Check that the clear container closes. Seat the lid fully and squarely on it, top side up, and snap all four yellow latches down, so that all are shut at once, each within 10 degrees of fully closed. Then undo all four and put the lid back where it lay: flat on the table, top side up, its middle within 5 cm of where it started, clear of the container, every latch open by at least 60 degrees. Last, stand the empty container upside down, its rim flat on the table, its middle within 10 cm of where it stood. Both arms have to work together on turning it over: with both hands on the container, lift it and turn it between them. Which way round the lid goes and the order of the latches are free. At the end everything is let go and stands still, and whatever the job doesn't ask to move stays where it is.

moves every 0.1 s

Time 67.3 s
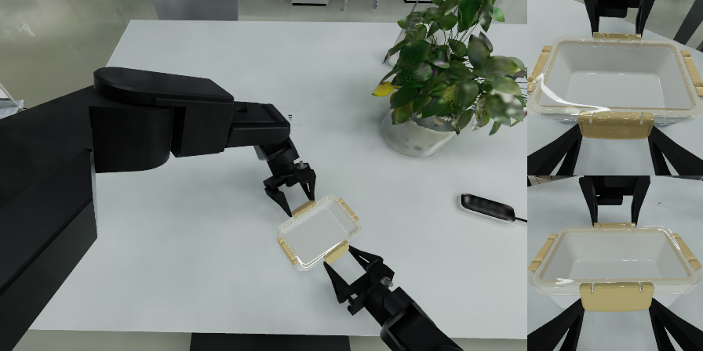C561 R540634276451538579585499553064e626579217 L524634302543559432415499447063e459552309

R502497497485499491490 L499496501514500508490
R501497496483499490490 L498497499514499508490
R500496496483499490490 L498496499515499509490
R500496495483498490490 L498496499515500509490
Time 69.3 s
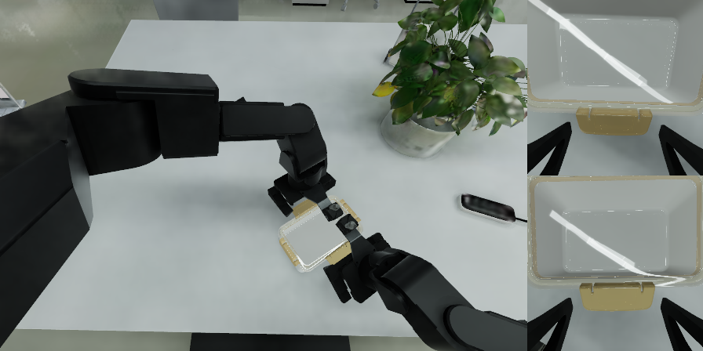C561 R542631274478591536584500553088e625579232 L523631303511598483416500446086e451551309

R515497486504494502500 L485498515493495496500
R525497482503489501500 L476497519493489495500
R531495488503486501500 L476496518492483494500
R529493498504485502500 L478497506490482492500
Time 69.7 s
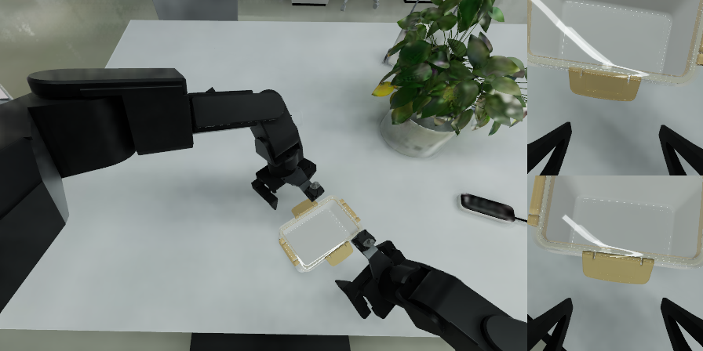C561 R547631268466587535574502567088e633568230 L514629309521595476425500434086e440551307

R527493503505484502500 L480499498491482492500
R528496508505484501500 L481502488491483492500
R531498516505485500500 L483502484492484491500
R531500520504485500500 L486500482493483490500
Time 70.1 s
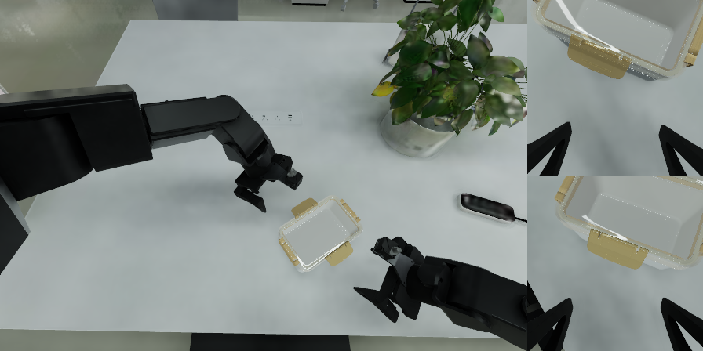C561 R553629268451582528554504584088e641553233 L507629308539589475444501417086e424554300

R530501522504485501500 L486500480493483490500
R528502526505486501500 L488501476494484491500
R528503527504486500500 L490501475494483491500
R524502529504485501500 L493501472495484490500
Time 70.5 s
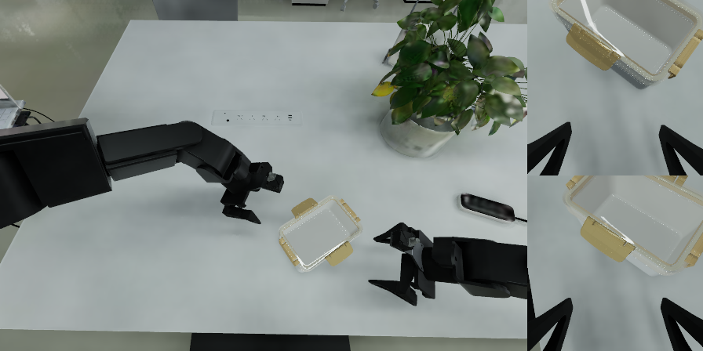C561 R558629273439577516531504595088e643546238 L501629302555582482468502405086e409560289

R523502532504485501500 L493502472495484490500
R521504533504486500500 L496502471496484490500
R516504534504486501500 L498502471497483490500
R506504533503484503500 L500503470498484490500
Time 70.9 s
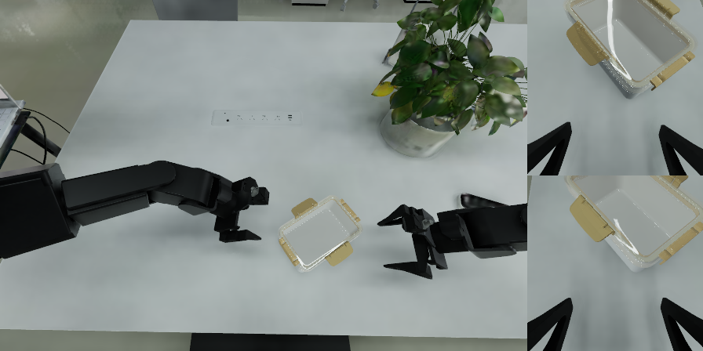C561 R565631282434575502506502600088e642546244 L499631293568573496493501400086e399566274

R503504533502484504500 L501504469499484491500
R502505532501485503500 L503503471499483491500
R502506530501485502500 L506503470499483491500
R497506527500484503500 L508504471500483491500e497525456
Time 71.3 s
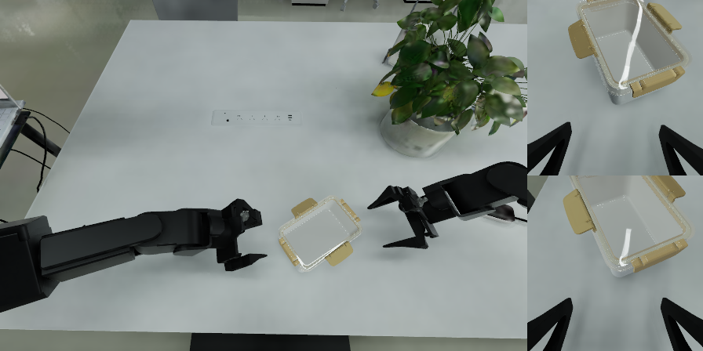C561 R564632292430570486481501598088e636552256 L500632285575564516520502402086e394574259

R494506527500484503500e478514536 L511504471500484491500e501526455
R492506524500485503500e477510536 L512504474500485492500
R490504520499488503500 L513503480500487493500
R494503515499489500500 L516500485500489493500
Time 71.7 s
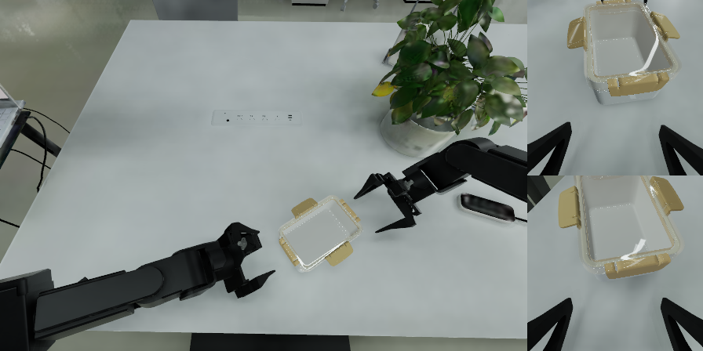C561 R560634300431566470461500592088e628556268 L502634277575557534540502408086e395581245

R499502509500494499500 L511500490500494496500
R498502505500496499500 L510500493500496497500
R498502502499495500500 L509500498501495497500
R494501505500494500500 L513501494500495497500
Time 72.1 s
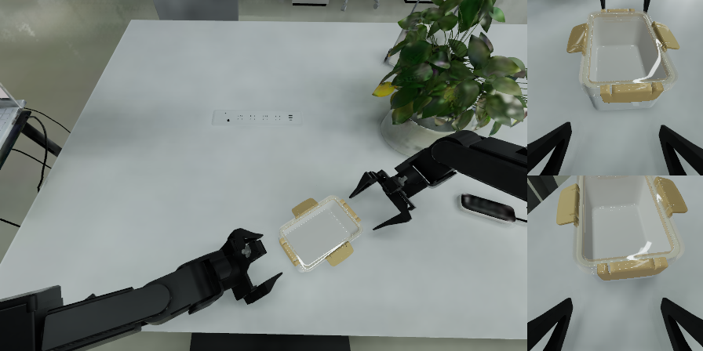C561 R559635301433565465454501589088e624556273 L505634276574554540547501412086e398585241

R493500506501494500500 L512503493500495498500
R495501505500494500500 L510504494500495497500
R496502504500494500500 L509504494500495497500
R498501505501496500500 L506506496500496499500
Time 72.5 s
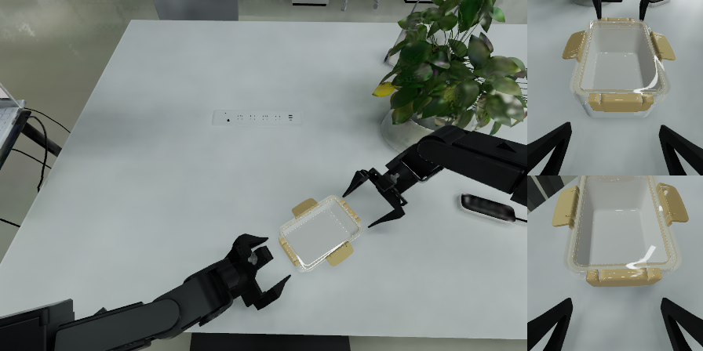C561 R556635302435564460448501586088e621556277 L509633275574550545552501414086e401588238

R500499503 L504506497
R503499502 L501505499
R503499502 L501505499
R503499503 L501505499
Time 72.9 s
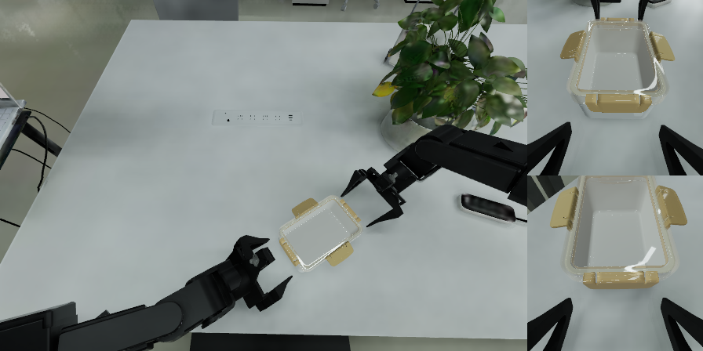C561 R555635302435564459447500585088e620556278 L509634274573550546553501415086e401589237

R503499503 L501505499
R503500502 L501503498
R502500501 L500502499
hold
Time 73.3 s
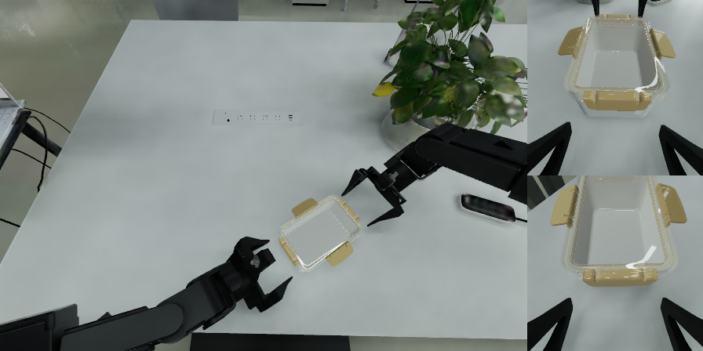C561 R556635302435564459447500585088e620555279 L509635274573551546553501415086e402590236

hold
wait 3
R498500499 L504500502
R495499498 L507501504
R491498496499499500500 L510500505
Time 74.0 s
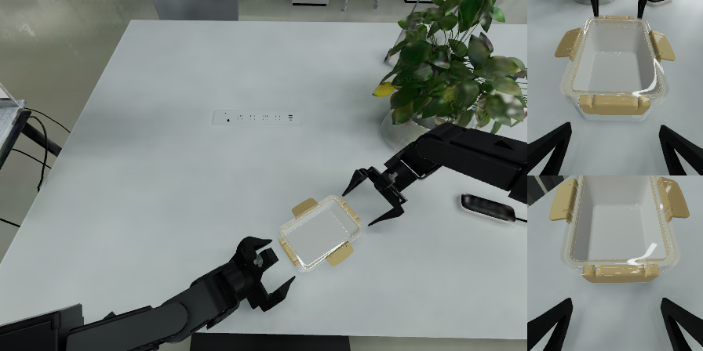C561 R557636303437566460447501585088e620555279 L511635274573550546553500415086e403591236

R488498495 L508501507500499500500
R483497494 L508500509
R480497492500499503500 L508499510
R482496493500499504495 L506498511501500500495
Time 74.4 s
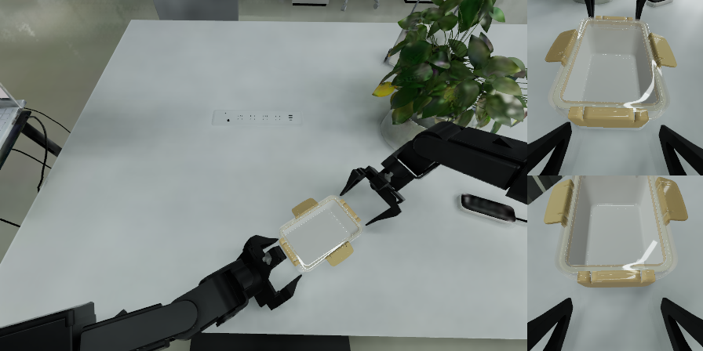C561 R555636303438568460447501585087e620556279 L515636275573550546554499416086e407593237

R485498490499499504495 L504498509501500500495
R488499492499499503495 L501499507501499501494
R489498493499499503500 L500498505
R490498495499499503500 L500498504
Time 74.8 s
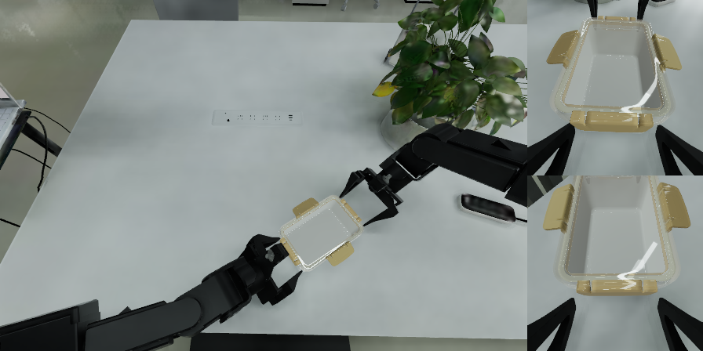C561 R554636302438567460447501585082e620556278 L515636276572551547554499416080e408594238

R490498495499499503500 L500497504
R491498494 L500498504
R491499495 L500497504
R492499495499499502471 L500498502501500500472
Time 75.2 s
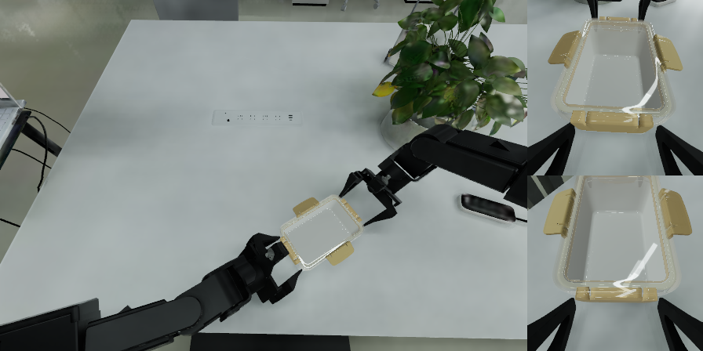C561 R553636301437566459446500584075e620557278 L515636277572551547554500416073e407594238

R495500497499500501471 L500498501501501500472
R497499498499500501484 L500498501500500499485
R497499497499500501491 L500499502500500499490
R497499497499500501491 L500499501500500500490
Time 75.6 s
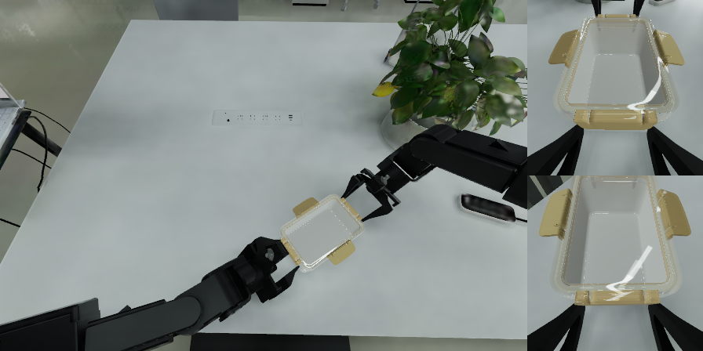C561 R552636301437566460446500584063e619557278 L515636277572551547554500416062e407593238

R498500497499500501491 L500499502501500500490
R500499499502500496490 L498499500497500504490
R503499501505499491490 L495499498494500509490
R504497501508499488490 L496496497492500512490
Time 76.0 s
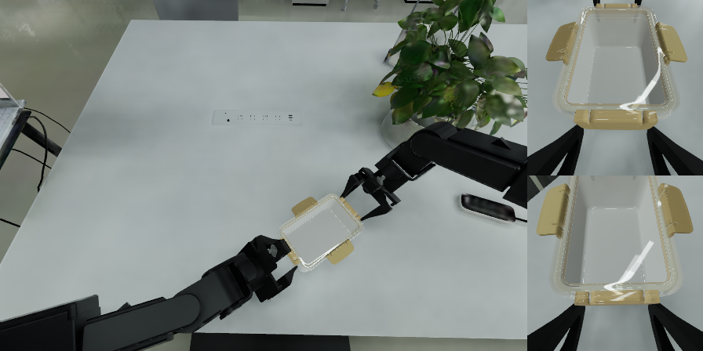C561 R552635302443573463446500584063e620558277 L514636276567561544554501416062e408593240

R506498501510499484490 L497496496490500515490
R508498500511500483490 L499495497490500515490
R509498501511500483490 L500495498490500514490
R508498501510500484490e504496499 L499495498490500515490
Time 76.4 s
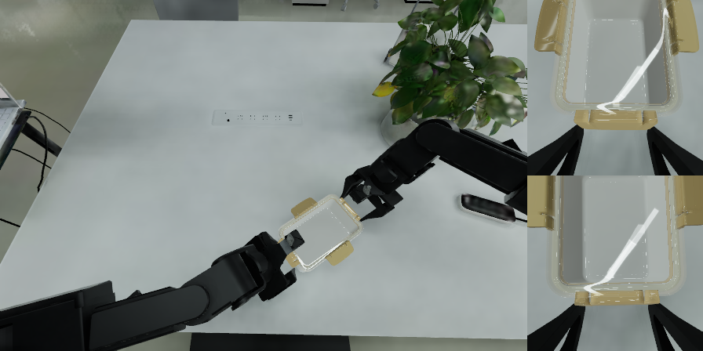C561 R553634302460588474446500584063e621561274 L512635275552578534554501416062e411594244

R507498502510500484490e502491505 L499495499490500515490
R510498502510499482490 L501495500490500514490
R509497502511499482490 L503495500490500514490
R509499502507500489490 L504496500494500508490e516505509
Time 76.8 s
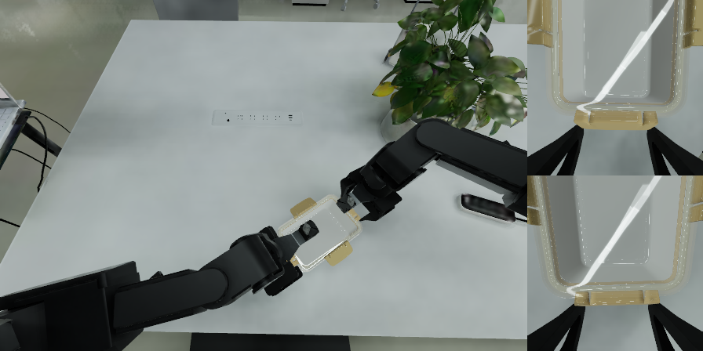C561 R554633303482598489446500584063e620560275 L510634274531593520553501416062e419596252

R506501501501500496490e501492505 L504498502
R506501501e501492504 L502500501
R507500500 L503501500
R507501500500500498524 L503501499500499499523
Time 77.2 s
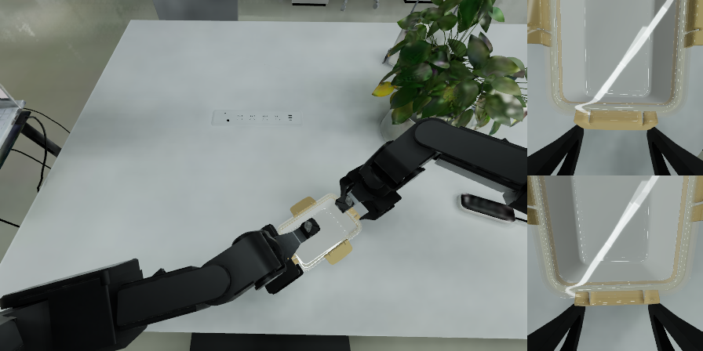C561 R554633303484598490446500584065e620559276 L510634275529594519554501416065e420597253

R507501500500500498524 L503501499500499499523
R506500502501500499518 L501501498499500500516
R504500504 L497503496
R503500504 L496503497
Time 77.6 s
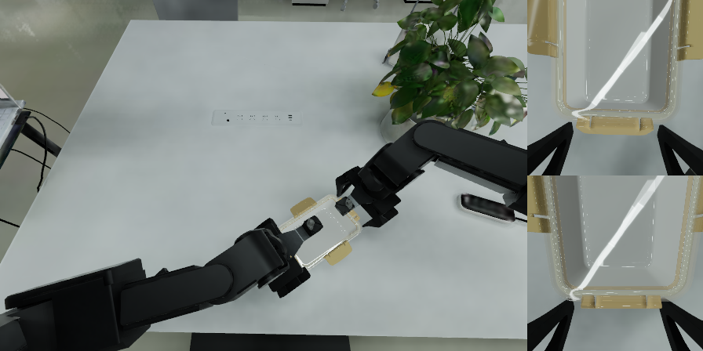C561 R553633302483598488446501584085e620559276 L512633276530593520554501416083e421597253

R503500504 L498503497
R502499503 L499502497
R501500503497500504500 L500502498503500496500
R500500501494500510500 L500502500506500491500
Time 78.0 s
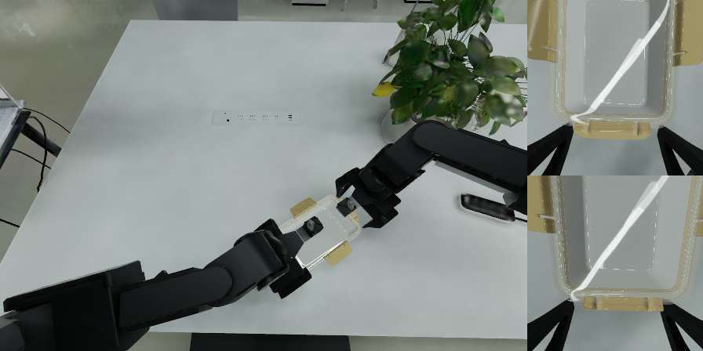C561 R552633301479597485443500582085e620558276 L513633276535591523554500416083e420597251

R502500504492502513500 L496503498508500489500
R504501503490503514500e505491501 L497501499509500487500
R507504502489504514500e504488504 L497501500509500486500
R508504502489502513500 L498500501509500486500
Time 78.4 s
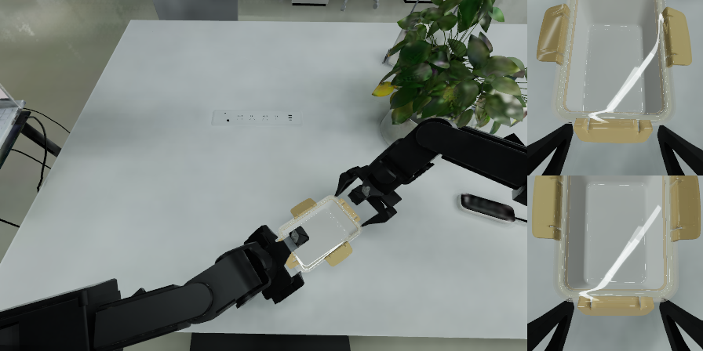C561 R551633301457586472444499583085e621556277 L514633275553578534554500416083e412595244

R506504502489501514500 L498501501509500487500
R505504502489502514500 L498503500509500487500
R505505501489502513500 L498503501509500487500
R504505501489501514500 L498503501509500487500
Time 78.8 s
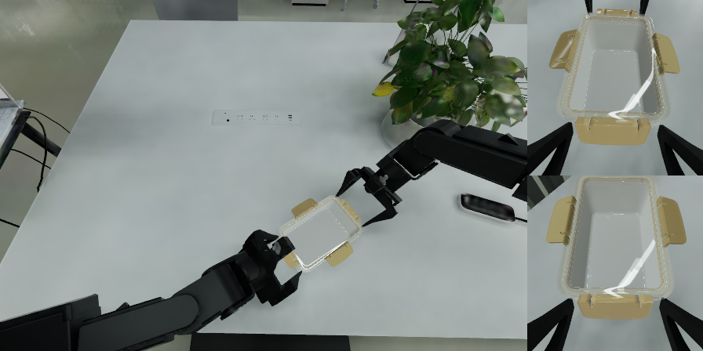C561 R551633301438567460445499583085e620554279 L514633276569558544554499416083e407593239

R504505502490501513500 L498504501509500487500
R504506503490501512500 L497506501509500488500
R500506503494501507500 L495508501504499495500
R500506504 L494508501
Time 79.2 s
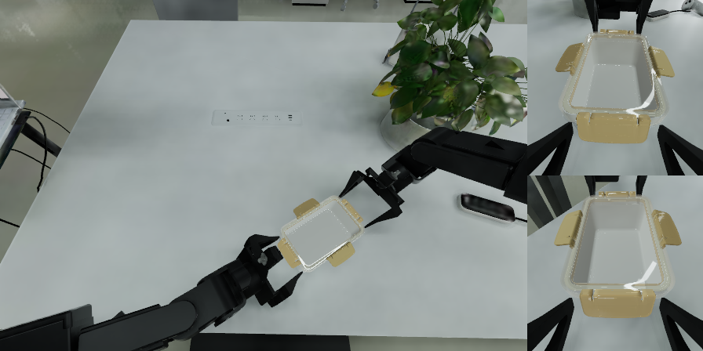C561 R553633300429553454446501584085e618554282 L515633276576544548554499416083e406593236

R500502503 L497501502
R500501503 L498500502
R500501502 L498500501
R499502502 L498500501
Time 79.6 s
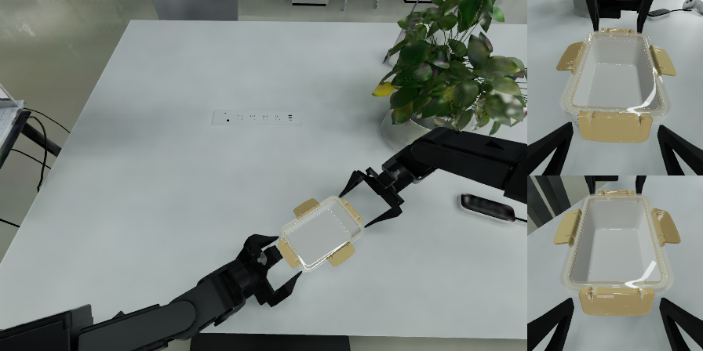C561 R553634301429553454446501584085e618554282 L514634276576544549554499416083e406593236

R499501502
R498500501
hold
hold
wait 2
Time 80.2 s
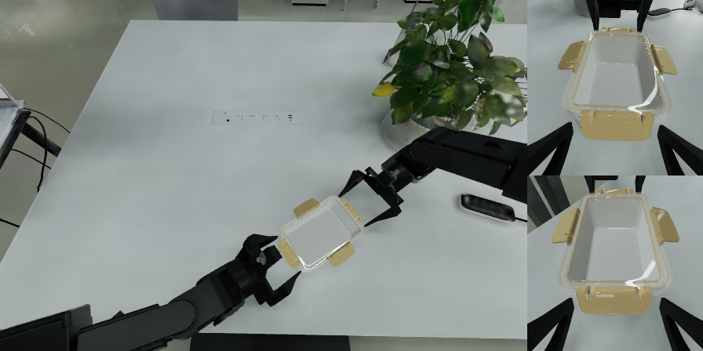C561 R553634301429554454446501584085e618555282 L514634276575544549554500416083e406593236

R500500500500500500467 L500500500501500500468
R500500500500500500467 L500500500501500500468
R500500500500500500480 L500500500500500500481
R500500500500500500491 L500501499499500500490
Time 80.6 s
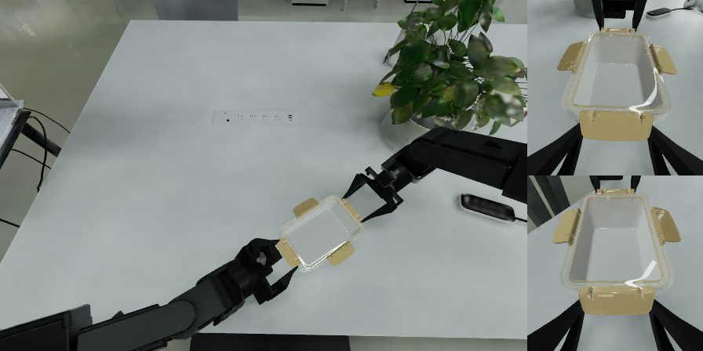C561 R553634301429554454446501584063e618555282 L514634276575544549554501416062e406593236

R500500500500500500491 L500500499500500500490
R500500500500499500491 L500500500500500500490
R501500501504500494490 L499500499496500506490
R502500501507500488490 L498499498492500511490
R504498500510500485490 L499497499491501514490
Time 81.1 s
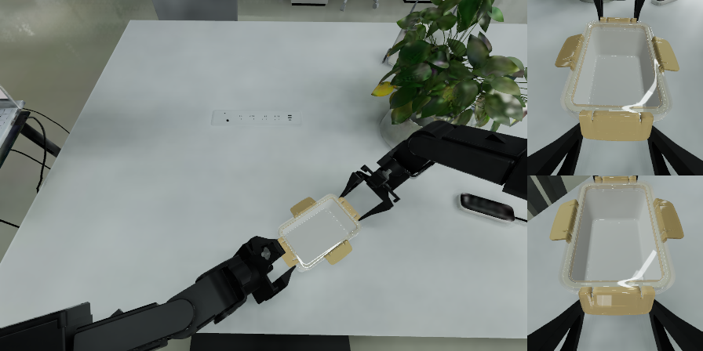C561 R552634302435562456445501583063e618554282 L513634276570553547556500417062e406593236

R504497499511500485490 L501497498490501515490
R507497497511501485490 L503497497489501516490
R507497496510501485490 L503497496489502516490
R508497496510501485490 L503496496489502515490
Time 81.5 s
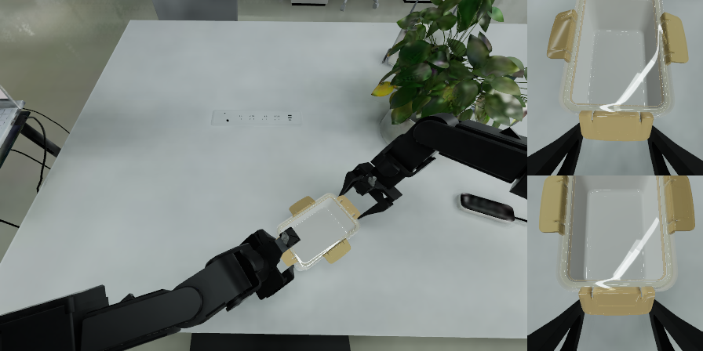C561 R552633303455584470445500583063e620555279 L511633276552578536556501417062e411594243

R507497497511500484490 L502496497489501515490
R508497497511500484490e505497496 L503497496489501515490
R507496498510500485490e503492501 L503496497490501515490
R508497498508500486490 L504496497491501513490
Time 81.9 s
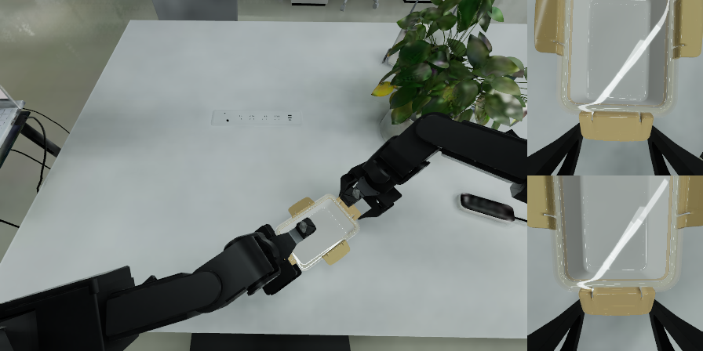C561 R552632303475595483445500583063e621555278 L510631275532592523555501417062e418597250

R509497499507500488490 L504497499492501511490
R507496500504500493490 L503497501496501506490
R506494501502500498490 L503497501
R505489500 L502492499
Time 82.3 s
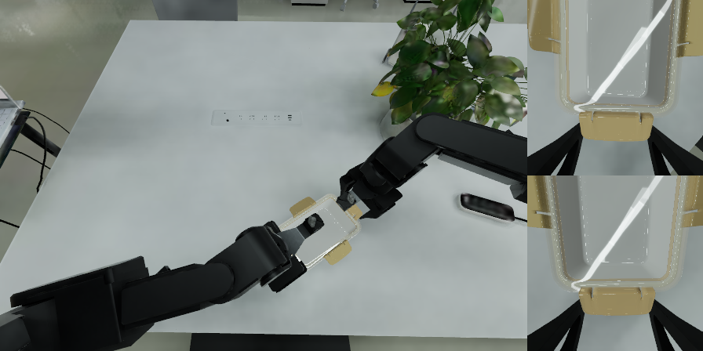C561 R553631303482598488445500583063e620555279 L511630275526595518555501417062e422597253

R506484500 L503486499e502494516
R504480502501502498490 L499478503500503499490e496489523
R501478502501504498490e506481504 L494473507501505498490
R490483502501506500490 L480479511502506498490
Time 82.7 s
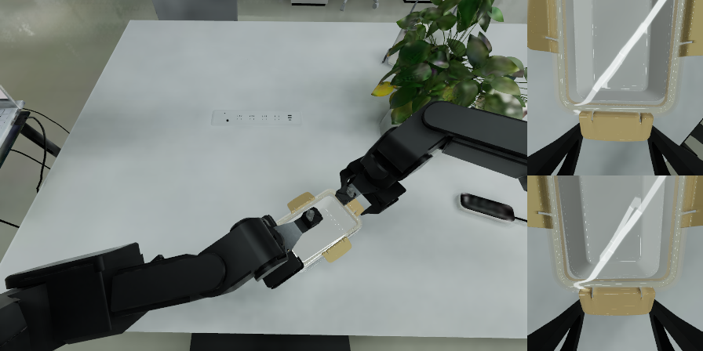C561 R550623303483598488447501585063e621551281 L508624276525595516553500415062e419593260

R484489501501508500490 L472485513501509499490
R485495501501507500490 L474490511501507500490e468469521
R484496503501506500490 L472493512501506501490e468466519
R479497502501508499490 L467496514500508501490
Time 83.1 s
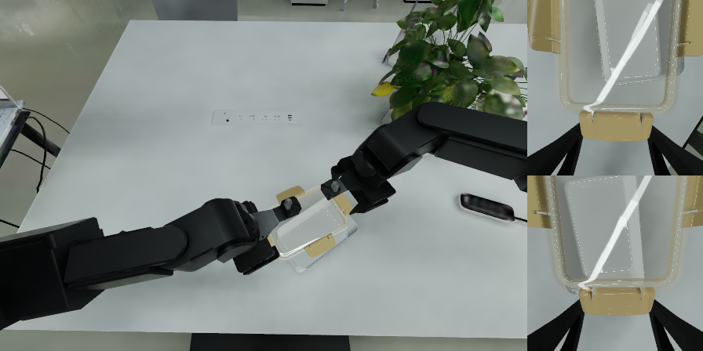C561 R543621303482598490458501591063e619550283 L498621281529595514543500410062e407582265

R481497502501506500490 L470497512500506501490
R480498502501506500490 L470498511500505502490
R480499501500507499490 L470498513500507501490
R481499501500506500490 L470501512500506502490e475467505
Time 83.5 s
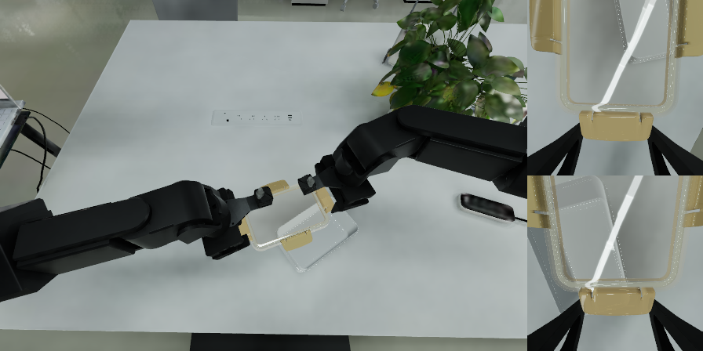C561 R534620304482598493466500594063e613553287 L487619286531594512535501406062e395570265

R480501500500507500490 L469502511499507503490e477467503
R478501499500509500490 L467502513499509502490
R481502499500507500490 L470503510499506502490
R479501498499506501490 L469503509499506503490
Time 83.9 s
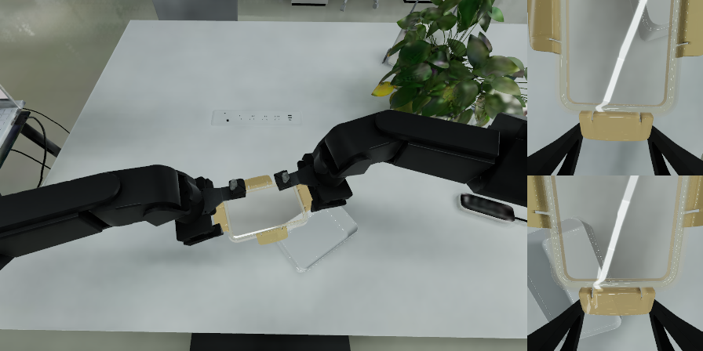C561 R525620304481598495474499597063e608557289 L477619291531595510526502403062e387559265

R477500499500508500490 L469502513499508501490
R480500501500507500490 L470501513499506502490
R477499500500507501490 L467502512499506503490
R476502500500508500490e481505509 L468502513499508501490
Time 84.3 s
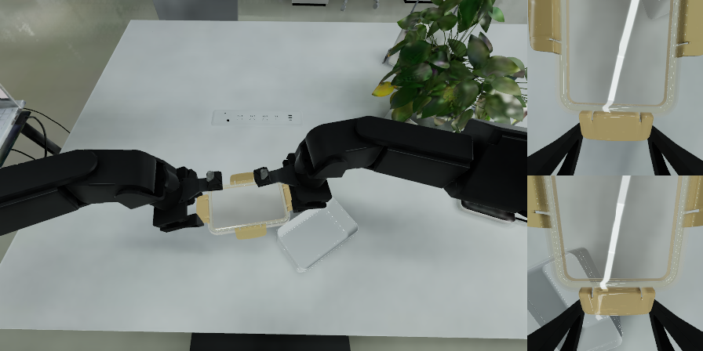C561 R515620303480598497486500599063e601561292 L465620296532595505514501401062e382550264

R478501500500507501490e483501510 L469502512499506503490
R479501501500507499490 L471502513500506502490
R476500503500508499490 L469503516500508501490
R475500502500506501490 L467504513499506503490
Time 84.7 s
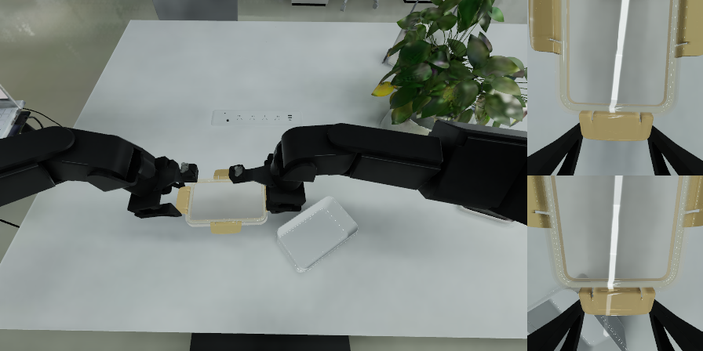C561 R504620303480598499496500600063e592563295 L454619301532595502504501400062e379544263

R476503501500507500490e478502508 L469504514499506503490
R474504501500509500490e475502509 L468505515499508501490
R477503502500507499490 L470505514500506502490
R477507504501506499490 L470507516500505503490
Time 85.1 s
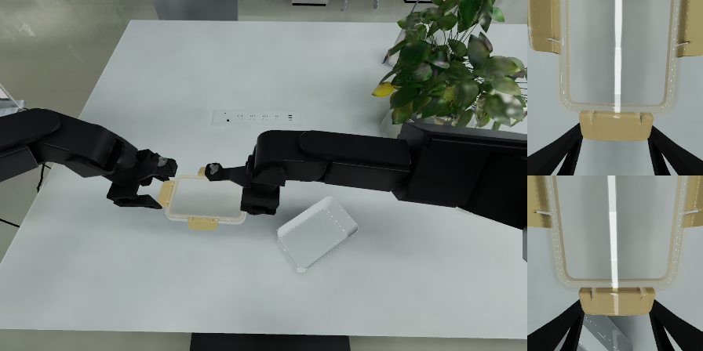C561 R494621303479598501506500600063e582565298 L443621306532595498493500400062e378541263

R475512504501508500490 L469512517500507502490
R479515502500507499490e476503505 L474512513500506502490e503506503
R494528500499504498490e487502502 L486523505499502502490e506514502
R503534500 L498532501
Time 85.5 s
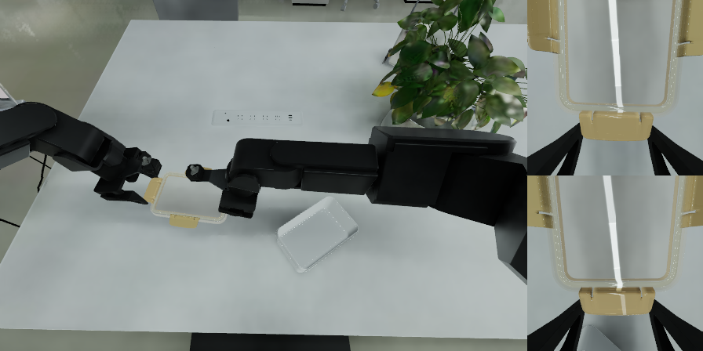C561 R484625303477597503513500599063e573567300 L434625310531595497487501401062e379542263

R506533500 L500531502
R507530501499502498490 L498525501
R505527499 L498522499
R505523499 L498519499
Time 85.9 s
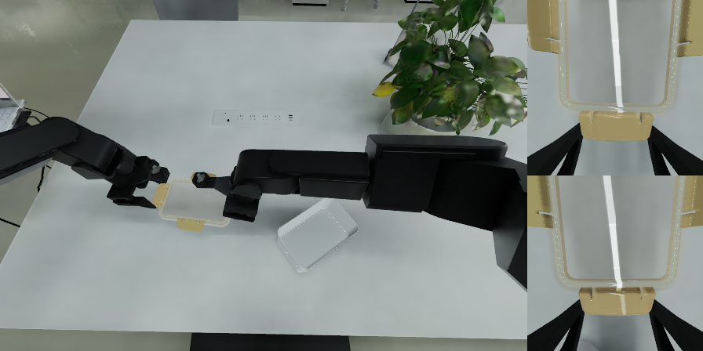C561 R485635304478597503513500599063e572569298 L435635311531595497487501401062e381547265

R506520499499502498490 L498516499
R507517499 L498514499
R507516499 L498512499
R506515499 L497512499
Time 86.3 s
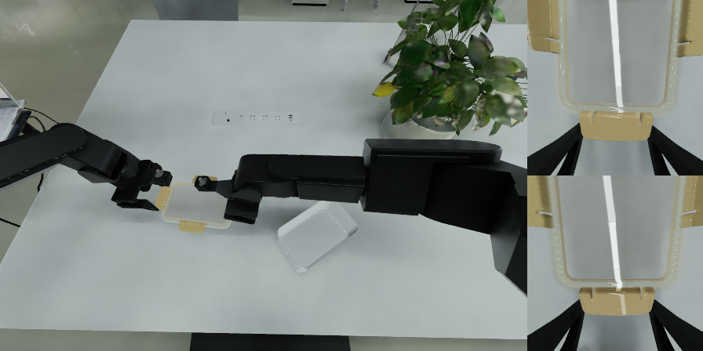C561 R485638304478598503513500599063e571570298 L435639311531595497487501401062e383549266

R506516498 L497512499
R506516498 L497513498
R506514499 L497510499
R506511499 L497507499
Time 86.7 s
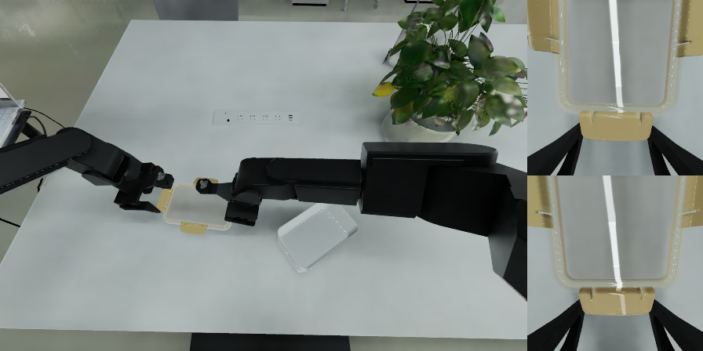C561 R485641304479598503513500599063e571571297 L435641311531595497487501401062e383550266

R506508499 L497505500
R506508499 L498505499
R506507499 L497505499
R505506499 L497504499
